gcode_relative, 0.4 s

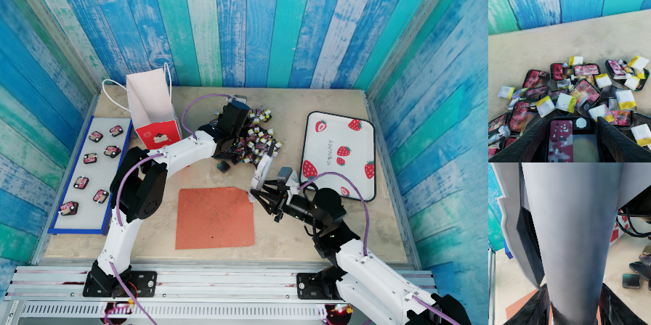R 224 -81 199, 46 88 -8, 85 -47 -22, 32. L 531 -19 99, 81 -13 -57, -18 -98 -3, 37. Camera -45 -38 839, 47 -1 -88, 1 -100 2

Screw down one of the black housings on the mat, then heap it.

T1 G91 G1 X0.0 Y-3.3 Z-8.9 A-1.2 B1.9 C-0.8 S0.0
T2 G91 G1 X-1.2 Y1.6 Z-9.5 A0.2 B0.1 C-0.3 S34.9
